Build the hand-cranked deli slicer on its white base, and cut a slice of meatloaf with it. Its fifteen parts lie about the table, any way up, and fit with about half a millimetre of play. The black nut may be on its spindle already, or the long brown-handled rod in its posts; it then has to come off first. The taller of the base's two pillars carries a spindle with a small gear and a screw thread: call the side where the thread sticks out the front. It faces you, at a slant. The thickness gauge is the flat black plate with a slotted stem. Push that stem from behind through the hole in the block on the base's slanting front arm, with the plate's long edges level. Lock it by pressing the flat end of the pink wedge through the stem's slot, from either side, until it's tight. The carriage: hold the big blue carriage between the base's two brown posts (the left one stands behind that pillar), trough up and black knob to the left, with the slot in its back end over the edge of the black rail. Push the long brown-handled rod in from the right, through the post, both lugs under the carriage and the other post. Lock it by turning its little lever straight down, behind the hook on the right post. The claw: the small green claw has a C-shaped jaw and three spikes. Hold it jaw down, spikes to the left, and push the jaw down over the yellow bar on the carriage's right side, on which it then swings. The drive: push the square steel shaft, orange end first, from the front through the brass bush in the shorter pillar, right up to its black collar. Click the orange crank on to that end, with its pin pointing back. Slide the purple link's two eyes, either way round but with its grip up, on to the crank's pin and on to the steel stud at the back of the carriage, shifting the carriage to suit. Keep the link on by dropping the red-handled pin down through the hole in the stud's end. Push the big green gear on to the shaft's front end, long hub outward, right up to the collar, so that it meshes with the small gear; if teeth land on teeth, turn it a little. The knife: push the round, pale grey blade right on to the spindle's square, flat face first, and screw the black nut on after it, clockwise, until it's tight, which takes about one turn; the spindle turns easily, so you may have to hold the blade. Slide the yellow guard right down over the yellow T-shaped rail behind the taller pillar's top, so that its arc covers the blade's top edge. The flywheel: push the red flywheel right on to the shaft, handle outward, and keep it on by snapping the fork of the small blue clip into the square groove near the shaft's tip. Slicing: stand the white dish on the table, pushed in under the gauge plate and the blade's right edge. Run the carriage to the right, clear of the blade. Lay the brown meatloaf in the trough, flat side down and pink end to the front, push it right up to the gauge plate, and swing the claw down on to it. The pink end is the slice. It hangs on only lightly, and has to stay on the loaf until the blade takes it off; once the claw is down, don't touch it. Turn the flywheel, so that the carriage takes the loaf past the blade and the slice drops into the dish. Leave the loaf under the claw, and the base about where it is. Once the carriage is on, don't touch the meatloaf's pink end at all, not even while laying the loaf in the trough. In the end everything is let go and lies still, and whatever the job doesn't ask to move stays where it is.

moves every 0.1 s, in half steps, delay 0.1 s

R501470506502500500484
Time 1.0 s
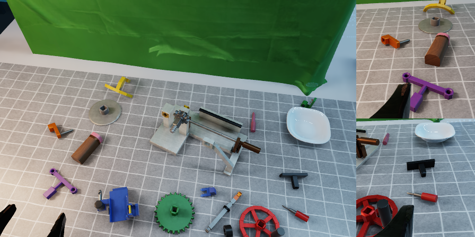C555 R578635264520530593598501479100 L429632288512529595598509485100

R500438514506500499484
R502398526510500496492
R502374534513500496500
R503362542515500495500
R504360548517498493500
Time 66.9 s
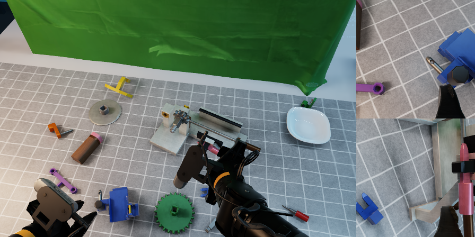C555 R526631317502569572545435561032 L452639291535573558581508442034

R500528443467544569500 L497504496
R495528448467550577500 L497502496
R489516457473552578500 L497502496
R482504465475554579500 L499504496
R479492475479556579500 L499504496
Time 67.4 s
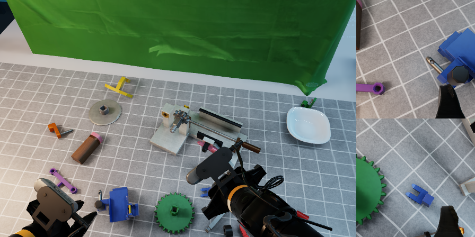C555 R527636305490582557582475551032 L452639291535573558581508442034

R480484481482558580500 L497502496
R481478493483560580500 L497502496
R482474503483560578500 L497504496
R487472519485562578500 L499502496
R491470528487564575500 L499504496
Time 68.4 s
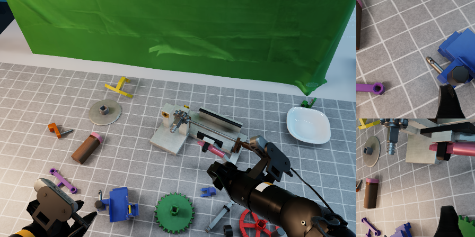C555 R523628310459566564561571466032 L452639291535573558581508442034

R565510568483578554500 L499504496
R576520562480580550500 L497504496
R585528554480582550500 L497504496
R587534546478582548500 L497504496
R590540537477580545500 L499502496
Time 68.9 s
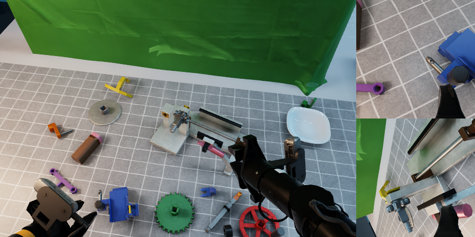C555 R537630322474563573507577437032 L452639291535573558581508442034

R579544525478570538500 L499504496
R572542518479562532500 L497502496
R551534511485542521500 L497502496
R534526508490526512500 L497502496
R519518507493514505500 L499502496
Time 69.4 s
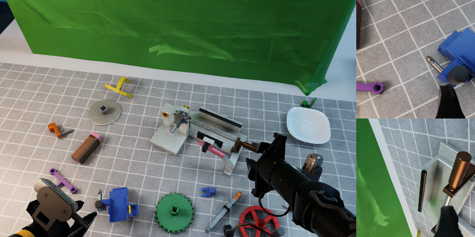C555 R547636325486566574469568433032 L452639291534574558581508442034

R514514508496508499500
R512512510497506496500
R512510510497504496500
R508508511
R508504513
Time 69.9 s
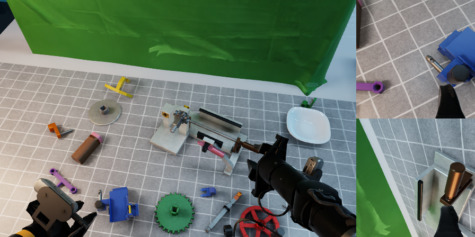C555 R549639325488568572466566433032 L452639291534574558581508442034

R508504513
R508504513
R508504513
R508502511
R506500511
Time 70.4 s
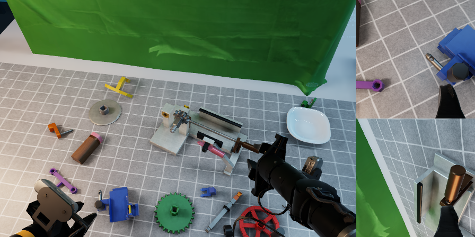C555 R549639326488568572466565432032 L452639290534574557581508442034

R506500509
R508500509
R506500509
R506500509
R508500509
R506500509
R506500509
R506502509
R506500509
R506500509
R506500509
R506500509
R506500509
R506500509
R506500509
R505500507
R507502503
R504502501
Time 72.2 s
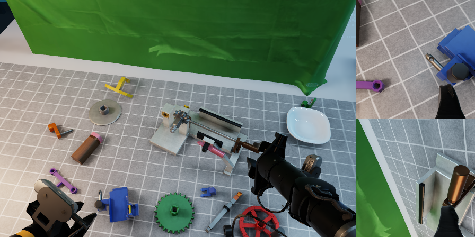C555 R549639327489568572466566433032 L452639290534574558581508442034

R504500501
hold
hold
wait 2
R501504506
R500508510
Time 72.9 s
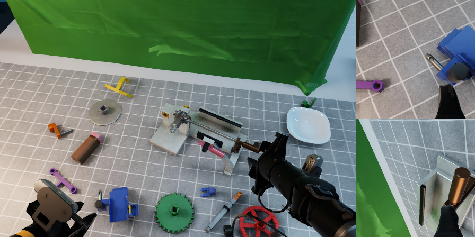C555 R549639327489568572465566433032 L452639290534574558581508442034

R500510512
R500510514
R500508512
R500508512
R500506510
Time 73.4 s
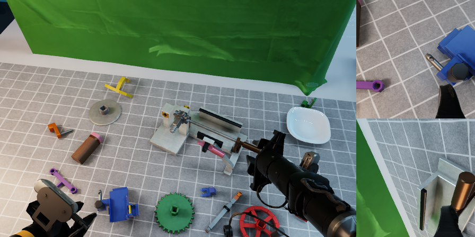C555 R549641329490569572466565432032 L452639290534574558581508442034

R500506510
R499504506
R498502502
hold
hold
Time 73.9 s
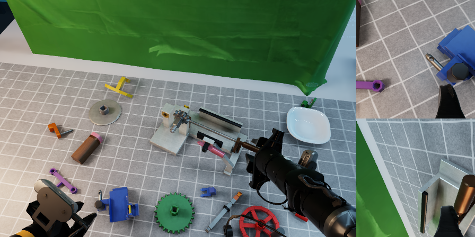C555 R549642331490569572466565432032 L452639290534574558581508442034

R497506509500500500500
R497512517
R496510515
R498512513
R498512511
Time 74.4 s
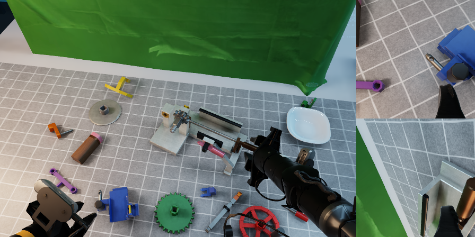C555 R549644333490570571466565432032 L452639290534574558581508442034

R498512513
R498512513
R498510513
R498512513
R498510511
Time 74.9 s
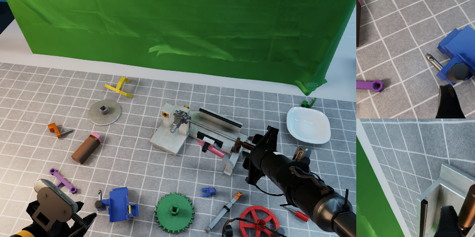C555 R549647335490570570466564431032 L452639290534574558581508442034

R497506507
hold
hold
hold
hold
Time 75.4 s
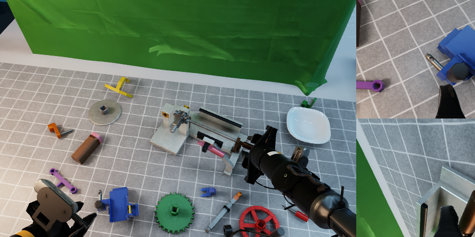C555 R549647336490570571465564432032 L452639290534574558581508442034

hold
hold
hold
hold
L503508508
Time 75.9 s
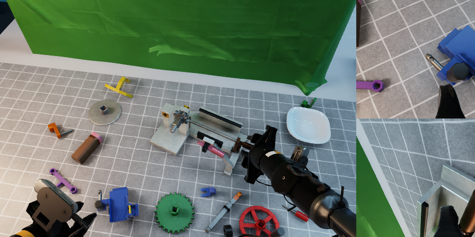C555 R548647336490570571465564432032 L452639290534574558581508442034

L509516515
L514526522
L515532526
L512532522
L509530519
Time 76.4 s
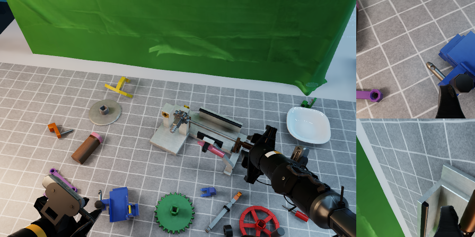C555 R548647336490570571465564432032 L454642294534574558581508442034

L509526515
L506526511
R500504498 L506524509
R499504496 L504524510
R499504496 L504522510
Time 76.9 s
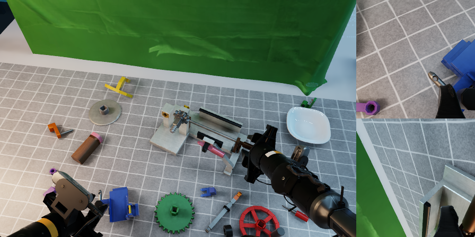C555 R549647337490569572465565432032 L456645297534574558581508442034

R499504496 L503520508
R499504496 L501516504
R502504498 L500514500
L497512496
L497512496
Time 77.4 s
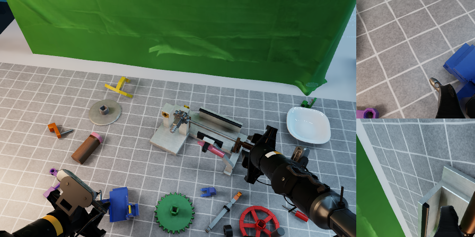C555 R549647336490569571465565432032 L456647299534574558581508442034

L497512496
L497512496
L497512496
L497512496
L498508498
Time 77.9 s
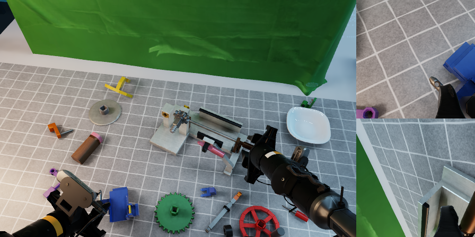C555 R549647336490569571465565432032 L456647298534574558581508442034

L500506498
L500506498
L498506498
L498506498
L498506498
L498506498
L498506498
L498506498
L498508498
L498506498
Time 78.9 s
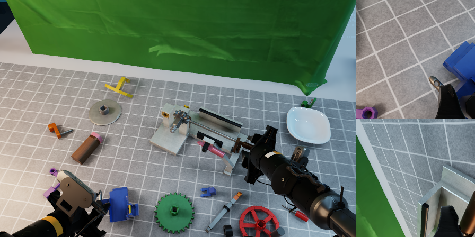C555 R549647336490569571465565432032 L456647298534574558581508442034

L500504500
hold
hold
hold
hold
R500500500500500500469 L500500500500500500466
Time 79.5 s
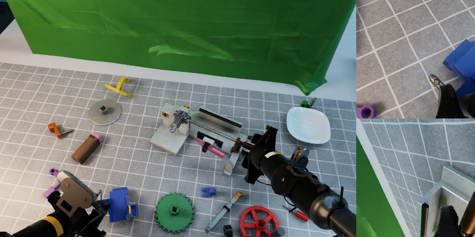C555 R549647336490569571465565432032 L456648298534574558581507442034

R500500500500500500469 L500500500500500500466
R500500498500500500483 L500502500500500500480
R498498500500500500486 L500502500500500500483
R500498500500500500486 L500502500500500500483
R500498500500500498486 L500502500500500500483
hold
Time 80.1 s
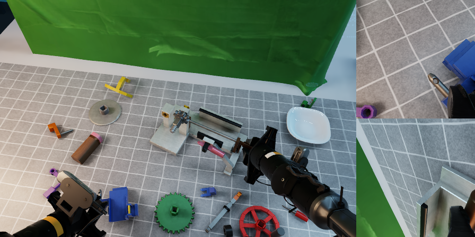C555 R549648336490570571465564432016 L456648298534574558581507442018

hold
hold
hold
hold
hold
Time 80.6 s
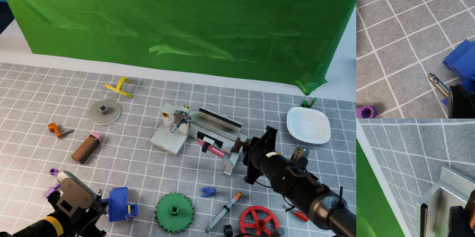C555 R549648336491570571465564432016 L456648298534574558581507442018

hold
hold
hold
hold
R498500500493496505490
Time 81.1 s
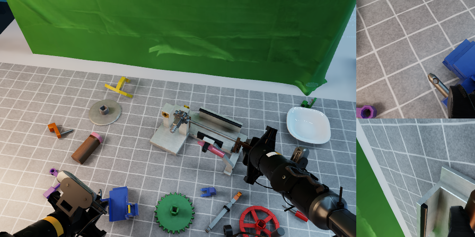C555 R549648336491570571464564432016 L456648298534574558582507443018

R498500500493496505490
R496500501493496505490
R496500499
R496500499
R496500499
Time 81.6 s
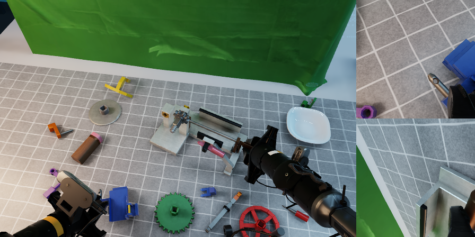C555 R549648336489571570464562431016 L456648298534574558582507443018

R496500499
R496500499
hold
R496500499
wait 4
R492496501489496506490
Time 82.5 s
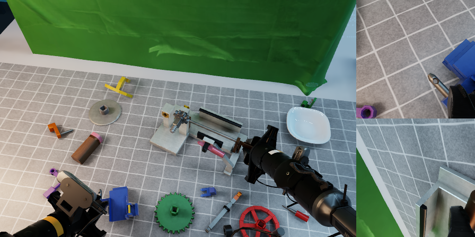C555 R549648336488572569463561430016 L456648298534574558582507443018

R496498501483498507490
R494498501468500514490
R496500499460500515490
R495500497456498518490
R495502497459498519490
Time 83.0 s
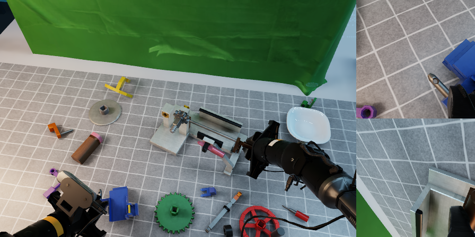C555 R548648336480583551457539419016 L456648298534574558582507443018

R495502497459498519490
R493500495461498519490
R493500495463498519490
R495500497476498512490
R496500499489498506490
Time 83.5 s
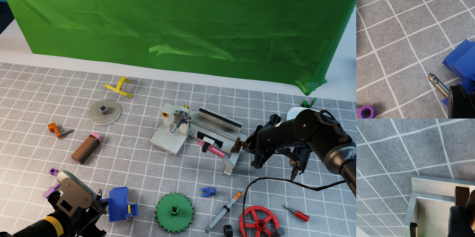C555 R548648336468591528454511412016 L456648298534574558582507443018

R501500496
R507500495
R510500490
R512500490
R516502487
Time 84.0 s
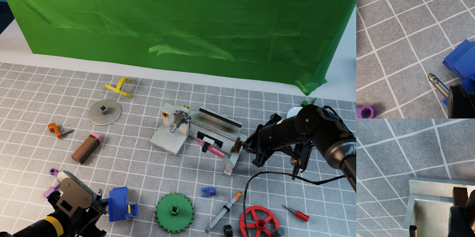C555 R549648335467591527454510412016 L456648298534574558582507443018

R518500487
R518500487
R516500487
R516500487
R516502487
